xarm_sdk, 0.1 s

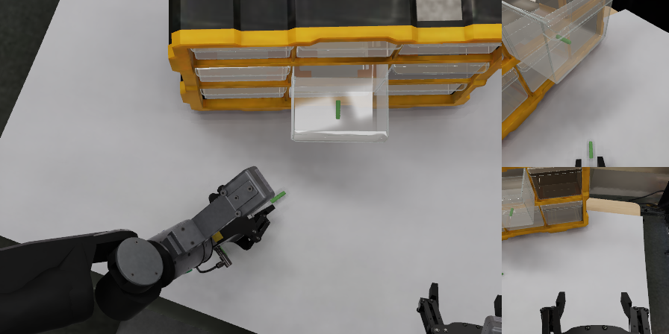R 251 -214 172, 79 13 -60, 16 -99 -1, 70. L 293 61 41, 58 -40 -71, -57 -82 0, 20. Camera 166 27 1127, 16 6 -99, 34 -94 0
right.set_servo_cartesian([251.4, -214.2, 172.2, -179.2, -53.2, 8.6])
right.set_gripper_position(850)
left.set_servo_cartesian([293.0, 60.9, 41.1, -179.8, -44.8, -34.9])
left.set_gripper_position(243)

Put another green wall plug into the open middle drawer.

left.set_servo_cartesian([291.1, 58.1, 41.0, -180.3, -44.9, -35.0])
left.set_gripper_position(254)
